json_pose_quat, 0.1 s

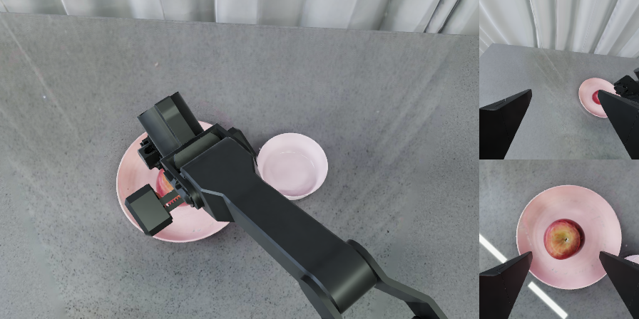R 437 25 114, 36 22 -91, 54 -84 1, 86. L 345 249 383, 77 0 -63, 0 -100 0, 86. Camera 159 -34 785, 42 -3 -91, -8 -100 0
{"right": {"position": [0.437, 0.025, 0.114], "rotation": [0.057, -0.937, -0.274, -0.209], "gripper": 0.086}, "left": {"position": [0.345, 0.249, 0.383], "rotation": [0.001, -0.904, -0.002, -0.428], "gripper": 0.086}}

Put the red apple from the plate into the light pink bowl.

{"right": {"position": [0.439, 0.026, 0.108], "rotation": [0.058, -0.937, -0.274, -0.207]}}
